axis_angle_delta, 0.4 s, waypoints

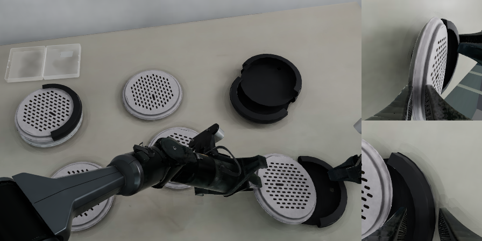R 221 -404 34, 19 54 -82, 26 -83 -49, 33. L 215 -204 73, -5 -77 -64, -5 -64 77, 14. Camera 7 -28 709, 50 -8 -86, -16 -99 0

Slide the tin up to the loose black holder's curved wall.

right position: -0.1 0.4 0.0; rotation: 0.04 0.23 0.97 0.6; gripper: 3.4
left position: 0.2 -0.1 -3.8; rotation: 0.99 0.02 -0.14 0.5; gripper: 3.2
